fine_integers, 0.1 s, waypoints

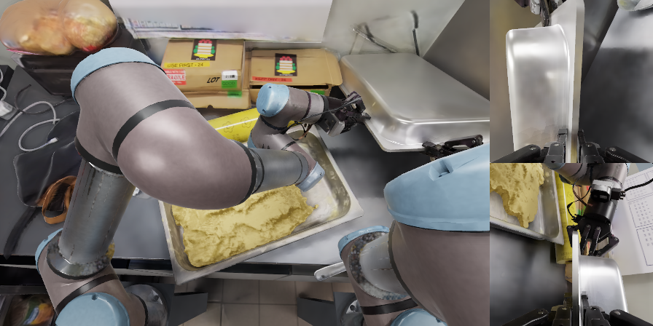R 401 -412 215, 70 56 -43, 50 3 86, 11. L 523 -296 162, 16 -89 -43, -40 34 -85, 14. Camera 81 2 769, 43 4 -90, 4 -100 -3
40120,-41189,21532,13551,20075,14541,1129,52253,-29576,16179,6628,-24997,16265,1362

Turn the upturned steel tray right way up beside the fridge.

39498,-40701,22982,13529,20062,14433,0,51267,-29083,16834,6576,-25051,16101,0
